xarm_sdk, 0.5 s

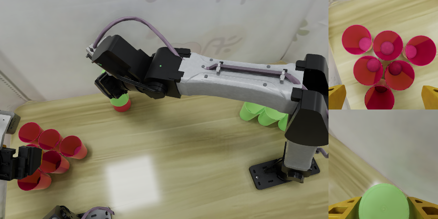R 336 117 188, 58 42 -69, 58 -82 -1, 44. L 194 358 183, 40 -17 -90, -39 -92 0, 77. Camera -5 61 713, 37 -10 -92, -25 -97 0
right.set_servo_cartesian([336.0, 116.7, 187.7, -178.8, -46.2, 34.4])
right.set_gripper_position(399)
left.set_servo_cartesian([194.3, 358.0, 183.1, -180.0, -25.5, -22.7])
left.set_gripper_position(698)

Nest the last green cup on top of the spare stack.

right.set_servo_cartesian([335.0, 114.9, 172.4, -179.4, -45.6, 34.8])
right.set_gripper_position(308)
left.set_servo_cartesian([194.4, 358.1, 183.0, -179.9, -25.6, -22.7])
left.set_gripper_position(707)
